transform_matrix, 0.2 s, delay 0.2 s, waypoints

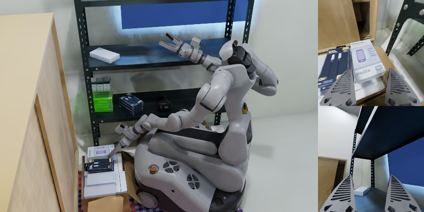R 428 -261 925, 93 5 37, 5 -100 0, 118. L 657 65 259, 67 15 -73, 21 -98 0, 116. Camera -219 1467 1710, 30 -77 -56, -93 -37 0
right matrix: -0.369 0.051 0.928 0.428 -0.017 -0.999 0.049 -0.261 0.929 0.002 0.370 0.925; gripper: 0.118
left matrix: 0.716 0.212 0.665 0.657 0.154 -0.977 0.146 0.065 0.681 -0.002 -0.732 0.259; gripper: 0.116

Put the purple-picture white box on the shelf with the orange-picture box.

right matrix: -0.369 0.050 0.928 0.429 -0.017 -0.999 0.047 -0.261 0.929 0.002 0.370 0.924; gripper: 0.120
left matrix: 0.714 0.211 0.668 0.659 0.155 -0.978 0.143 0.063 0.683 0.001 -0.730 0.257; gripper: 0.117
